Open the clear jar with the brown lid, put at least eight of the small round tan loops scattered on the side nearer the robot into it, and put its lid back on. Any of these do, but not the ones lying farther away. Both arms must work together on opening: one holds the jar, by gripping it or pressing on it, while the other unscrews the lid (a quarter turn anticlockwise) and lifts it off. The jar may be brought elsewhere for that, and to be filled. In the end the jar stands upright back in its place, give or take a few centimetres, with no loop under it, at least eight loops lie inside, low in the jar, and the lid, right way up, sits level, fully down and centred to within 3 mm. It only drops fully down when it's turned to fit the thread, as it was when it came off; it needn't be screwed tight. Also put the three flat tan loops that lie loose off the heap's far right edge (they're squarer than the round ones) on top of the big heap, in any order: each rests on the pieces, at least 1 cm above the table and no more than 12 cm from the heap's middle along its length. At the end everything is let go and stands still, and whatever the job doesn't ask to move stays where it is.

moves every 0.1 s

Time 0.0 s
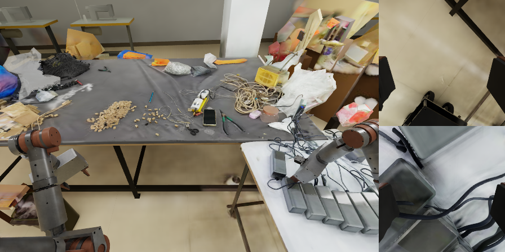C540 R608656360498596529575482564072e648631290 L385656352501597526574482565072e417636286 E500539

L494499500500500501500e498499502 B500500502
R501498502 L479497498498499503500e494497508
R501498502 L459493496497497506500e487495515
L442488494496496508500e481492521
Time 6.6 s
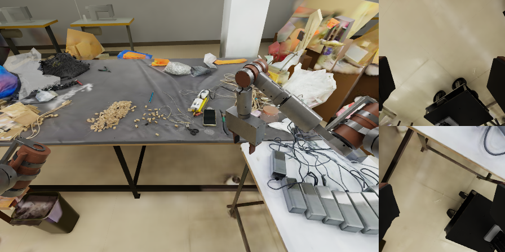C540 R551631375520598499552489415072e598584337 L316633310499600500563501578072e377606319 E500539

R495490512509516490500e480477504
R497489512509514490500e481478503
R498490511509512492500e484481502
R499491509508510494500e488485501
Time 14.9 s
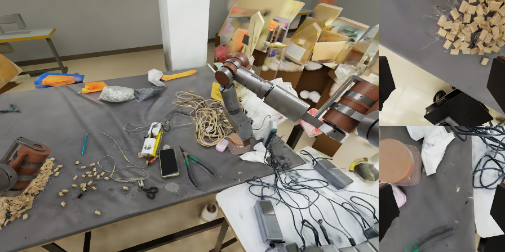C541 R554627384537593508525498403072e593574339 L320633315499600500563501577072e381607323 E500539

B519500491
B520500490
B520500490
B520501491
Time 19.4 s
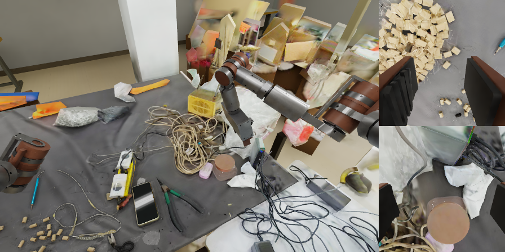C540 R552627377537593508525498403072e591575333 L318634307499600500563500578036e381606317 E500539

L501504500500498500500e505499501
L506514500501493500500e512504499
L513526498501488500500e521512495
L518535494500484499500e529518491
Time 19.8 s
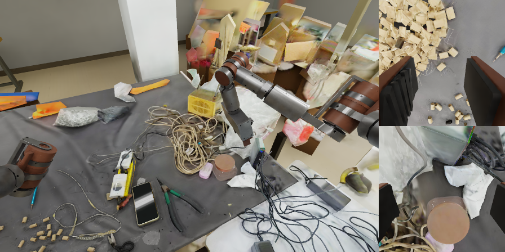C540 R552627377537593508525498403072e591575333 L322641307499600501551499586036e387610315 E500539

L522541491500481499500e533520487
L524542487500479500500e536521484
L525541484499479499500e535518483
L522535483499481499500e531515484
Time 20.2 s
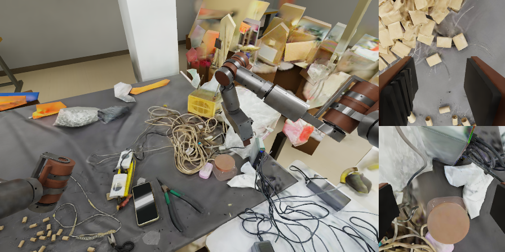C540 R552627377537593508525498403072e591575333 L331659302499600501521499598036e400618309 E500539

L517526485499486500500e524511487
L511516490499492500500e516505492
L505506495499497500500e506501498
L502501498
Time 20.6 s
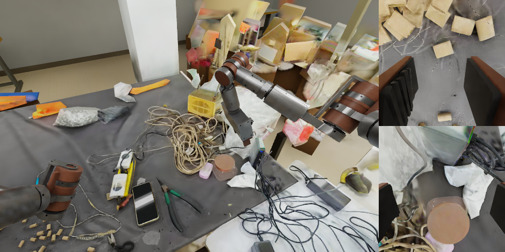C540 R552627377537593508525498403072e591575333 L335664299499600501510499599036e406621306 E500539

hold
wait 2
L499504501e501500500
L498513502e501504496
L499514502e502504495
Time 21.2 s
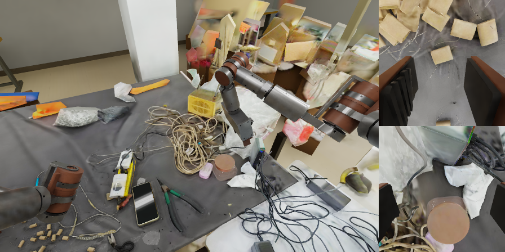C540 R552627377537593508525498403072e591575333 L335668299499600501510500599036e407622305 E500539

L500507500e501502498
hold
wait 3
L500501500
L501502500
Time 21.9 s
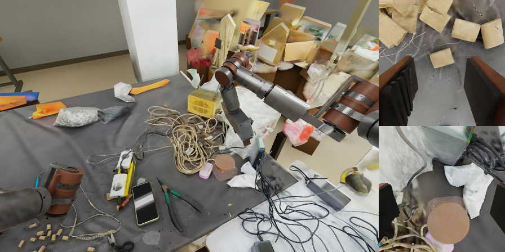C540 R552627377537593508525498403072e591575333 L335669299499600500510500599036e407623304 E500539

L501503500
L500503500
L500502500
L500502500
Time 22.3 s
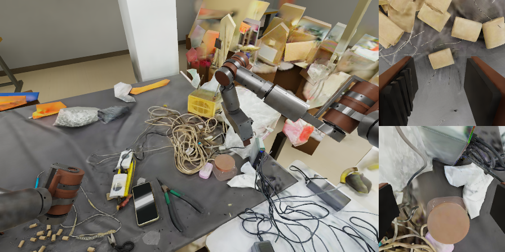C540 R552627377537593508525498403072e591575333 L335670299499600500510500599036e408623304 E500539

L501503500e502496504
L501503500e502495504
L501502500
hold
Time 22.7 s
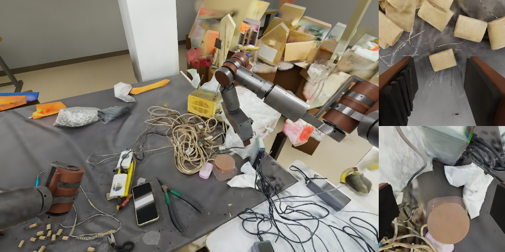C540 R552627377537593508525498403072e591575333 L335671299499600500510500600036e409622305 E500539

L500502500
L500503501
L500502500
L500501500500500500495
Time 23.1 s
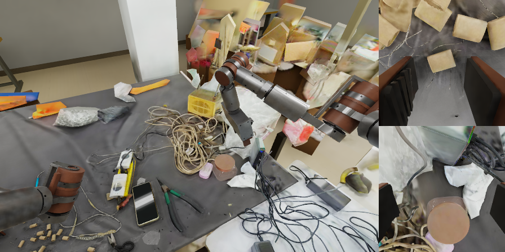C540 R552627377537593508525498403072e591575333 L335672299499600500510500599034e409622305 E500539

L500501500500500500495
L500500500500500500493
L500500500500500500493e500496503
L500500500500500500493
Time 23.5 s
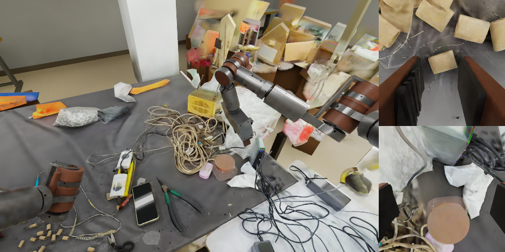C540 R552627377537593508525498403072e591575333 L335672299499600500510500600024e409622305 E500539

L500500500500500499493
L500500500500500500493
L500500500500500500493
L500500500500500500495
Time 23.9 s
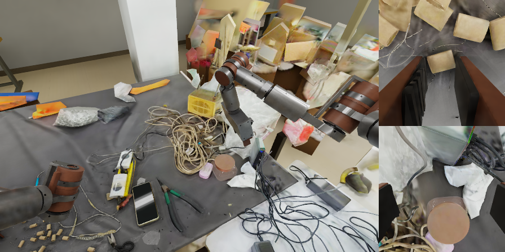C540 R552627377537593508525498403072e591575333 L335672299499600500510500600021e409621305 E500539

L499500500500500500495
L501500500500500500507
L500500500
hold
